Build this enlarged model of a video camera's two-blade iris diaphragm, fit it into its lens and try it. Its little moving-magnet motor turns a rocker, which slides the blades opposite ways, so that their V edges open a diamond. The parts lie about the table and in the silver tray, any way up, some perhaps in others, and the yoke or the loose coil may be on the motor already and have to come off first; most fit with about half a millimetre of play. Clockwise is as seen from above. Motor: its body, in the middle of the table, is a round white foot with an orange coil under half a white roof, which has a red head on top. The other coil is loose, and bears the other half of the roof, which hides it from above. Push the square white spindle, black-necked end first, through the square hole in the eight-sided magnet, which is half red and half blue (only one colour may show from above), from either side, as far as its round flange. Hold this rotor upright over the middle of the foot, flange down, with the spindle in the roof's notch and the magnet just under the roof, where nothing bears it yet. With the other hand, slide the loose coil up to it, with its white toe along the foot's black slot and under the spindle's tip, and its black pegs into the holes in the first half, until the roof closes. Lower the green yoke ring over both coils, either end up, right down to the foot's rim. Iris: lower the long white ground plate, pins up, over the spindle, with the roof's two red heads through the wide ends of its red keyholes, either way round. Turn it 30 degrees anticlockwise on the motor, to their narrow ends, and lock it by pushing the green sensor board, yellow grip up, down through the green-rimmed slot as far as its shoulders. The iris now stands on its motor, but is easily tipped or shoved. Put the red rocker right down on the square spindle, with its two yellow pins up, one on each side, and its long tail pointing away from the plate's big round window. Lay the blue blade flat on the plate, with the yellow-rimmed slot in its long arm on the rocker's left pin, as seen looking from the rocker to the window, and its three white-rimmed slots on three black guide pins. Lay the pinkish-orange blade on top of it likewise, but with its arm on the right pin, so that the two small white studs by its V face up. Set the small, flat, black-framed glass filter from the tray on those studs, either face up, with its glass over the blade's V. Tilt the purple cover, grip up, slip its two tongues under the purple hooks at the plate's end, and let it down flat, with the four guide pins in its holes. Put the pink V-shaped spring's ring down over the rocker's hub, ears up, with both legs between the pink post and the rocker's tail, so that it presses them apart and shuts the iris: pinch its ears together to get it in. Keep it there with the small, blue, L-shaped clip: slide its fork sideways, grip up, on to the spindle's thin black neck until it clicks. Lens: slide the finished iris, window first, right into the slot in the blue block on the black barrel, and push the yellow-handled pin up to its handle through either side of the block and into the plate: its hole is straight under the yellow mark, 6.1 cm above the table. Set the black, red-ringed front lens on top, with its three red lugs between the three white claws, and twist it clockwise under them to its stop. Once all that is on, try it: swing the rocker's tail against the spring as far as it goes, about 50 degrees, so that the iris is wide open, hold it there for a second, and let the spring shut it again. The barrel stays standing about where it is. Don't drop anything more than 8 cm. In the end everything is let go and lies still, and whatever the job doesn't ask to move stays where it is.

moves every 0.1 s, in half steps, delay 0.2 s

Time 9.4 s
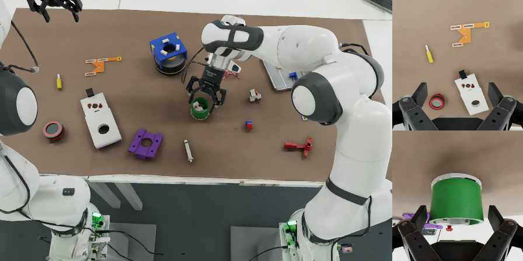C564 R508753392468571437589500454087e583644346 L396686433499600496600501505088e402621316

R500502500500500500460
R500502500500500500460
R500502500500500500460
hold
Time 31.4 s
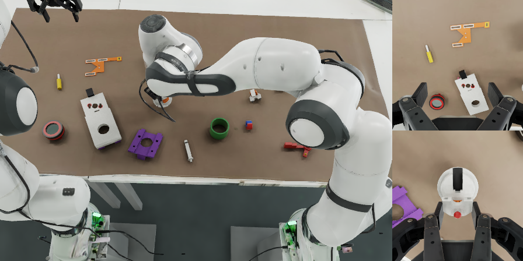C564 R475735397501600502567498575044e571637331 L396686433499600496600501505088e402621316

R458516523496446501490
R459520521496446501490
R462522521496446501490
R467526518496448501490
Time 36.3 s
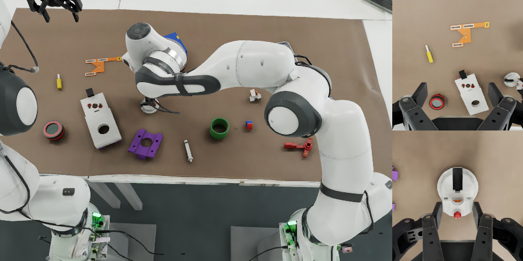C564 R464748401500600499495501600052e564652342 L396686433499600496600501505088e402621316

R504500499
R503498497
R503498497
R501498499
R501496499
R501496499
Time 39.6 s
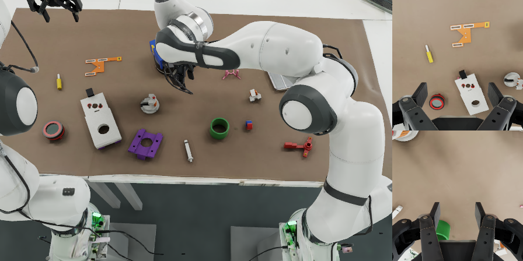C564 R498735410517597484552505585054e573645341 L396686433499600496600501505088e402621316

R565500503493530484500
R574500503493534482500
R559500500493528484500
R565500503493530484500
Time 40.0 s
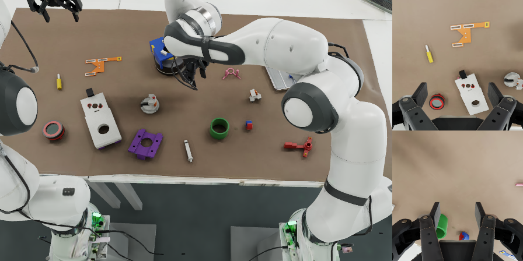C564 R509735413522595479566501575054e575644342 L396686433499600496600501505088e402621316

R569500504494532483500
R555500502494526486500
R562502503494528483500
R568502503496532482500
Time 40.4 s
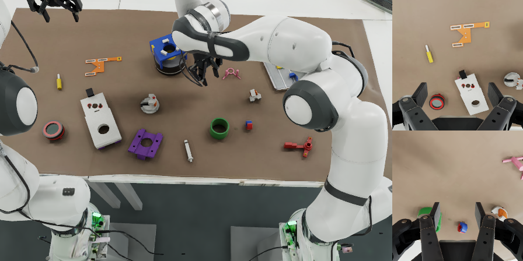C564 R520736415527593474577495563054e576644343 L396686433499600496600501505088e402621316

R555502502496528484500
R561504504496528482500
R566508504496532479500
R552508502497526483500
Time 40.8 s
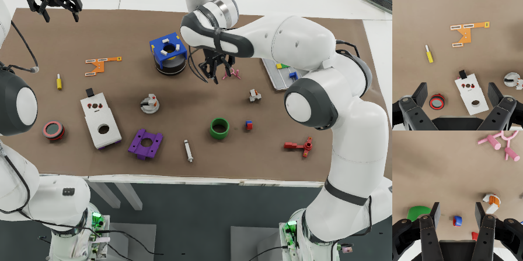C564 R531736417531590470586487550054e578644344 L396686433499600496600501505088e402621316

R559514506497528480500
R562518506499528479500
R552518504497524480500
R548524503497522480500
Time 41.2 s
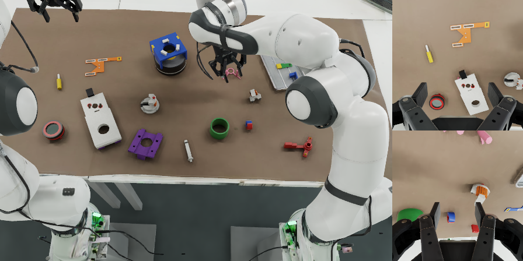C564 R542736418535587465591478536054e579645345 L396686433499600496600501505088e402621316

R542526500499520482500
R538526502499516482500
R534524500499514484500
R523520503497508489500
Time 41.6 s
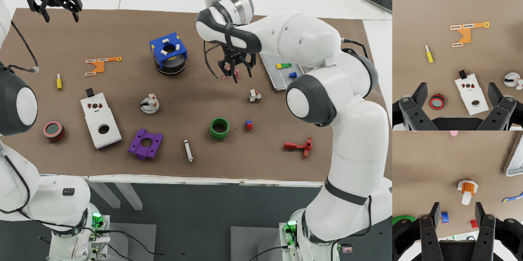C564 R550738418537584460593470523054e581645346 L396686433499600496600501505088e402621316

R517520500497506489500
R513520499497504489500
R511522497497504489500
R511524497497504489500
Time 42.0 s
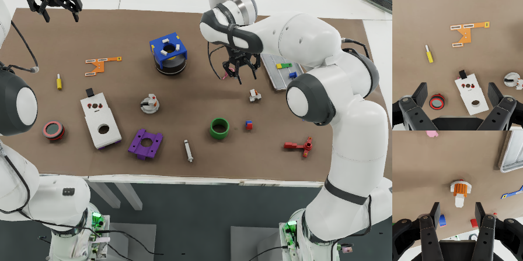C564 R554740418538582458592466517054e581646347 L396686433499600496600501505088e402621316

R511524497497504489500
R513524499499504490500
R508518500499500490500
R503514503499498493500
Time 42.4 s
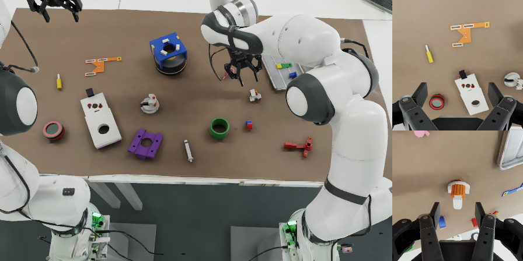C564 R556742416539581456592462513054e581646347 L396686433499600496600501505088e402621316

R500512506500496494500
R499510507499496496500
R499510507499496496500
R499510507499496496500
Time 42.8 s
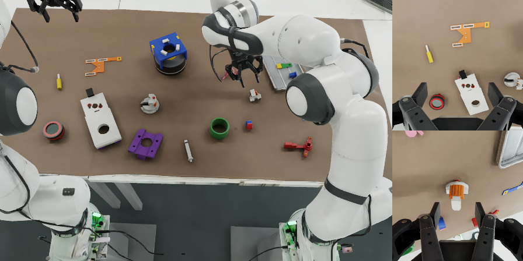C564 R557742416540580456591461511054e581646347 L396686433499600496600501505088e402621316

R497510506499496496500
R494508506
R491504506
R491498506
R496496504
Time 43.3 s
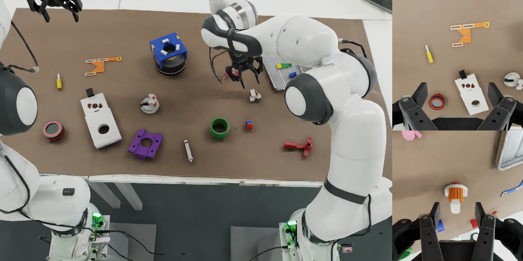C564 R558744416542579456590459513054e581647348 L396686433499600496600501505088e402621316

R497496503
hold
hold
hold
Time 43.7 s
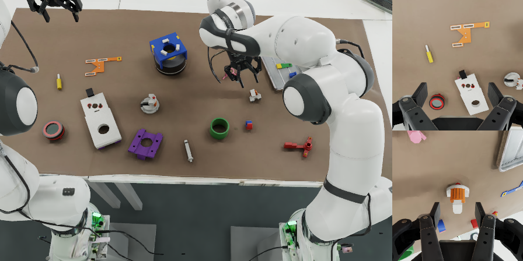C564 R557744417542579456590459513054e580648349 L396686433499600496600501505088e402621316

hold
R509514492500500500495
R514526486500500500495
R520534480500500500495
R523538480
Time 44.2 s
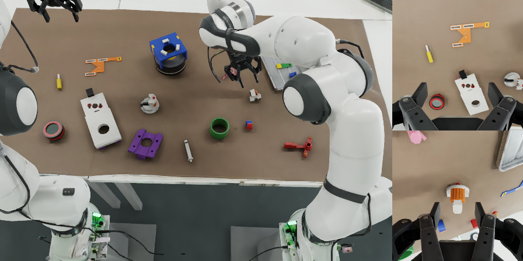C564 R557744417542579456590459513051e580648349 L396686433499600496600501505088e402621316

R520532483
R520526486
R517522486
R517518486
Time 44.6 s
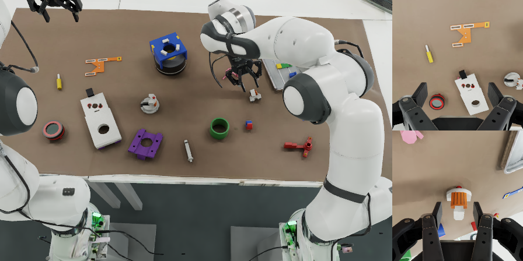C564 R559749415543578455590459514049e580648349 L396686433499600496600501505088e402621316

R518518484
R518516484
R520516483
R517510486
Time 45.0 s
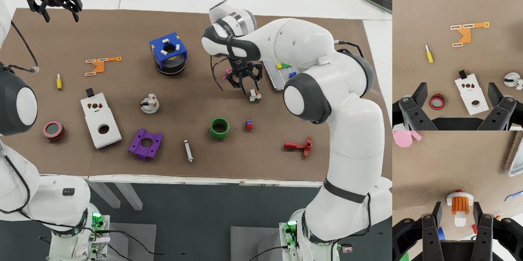C564 R560752414543578454590459514049e581648349 L396686433499600496600501505088e402621316

R516504487
R513498490
R511496492506500503500
R511496492506500503500
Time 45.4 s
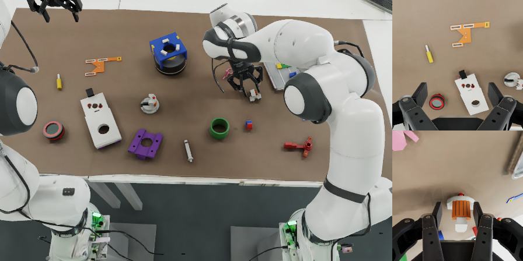C564 R561754413543578454590458514049e581648349 L396686433499600496600501505088e402621316

R511496492
R513494487
R513498484
R510502484
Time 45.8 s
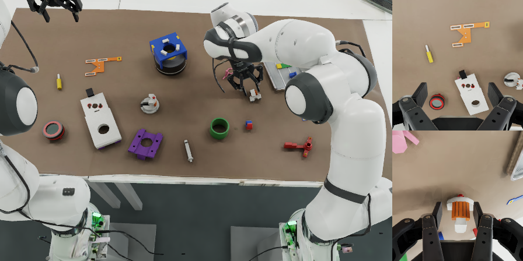C564 R561753414542579456590459513049e581647348 L396686433499600496600501505088e402621316

R504506487
R500508494
R497506500
R496504504
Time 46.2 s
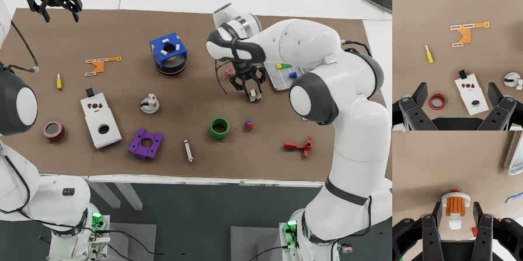C564 R562753411542580457590459513049e583644346 L396686433499600496600501505088e402621316

R496502504
R496502504
R496502504
R496502504
R496502504
R496502504
R496502504
R496502504
R496502504500500500460
R497502503500500500460
R499502501499500499460
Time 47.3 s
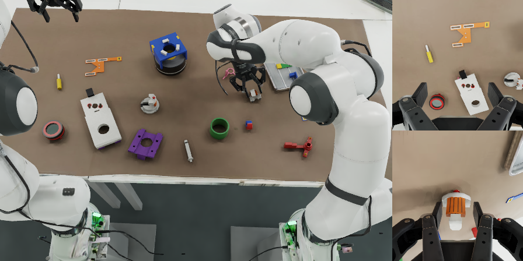C564 R562753411542580457590459513048e583644346 L396686433499600496600501505088e402621316

R499502501499500499469
R500502500499500499474
R501502499499500499474
R501502499500500500474
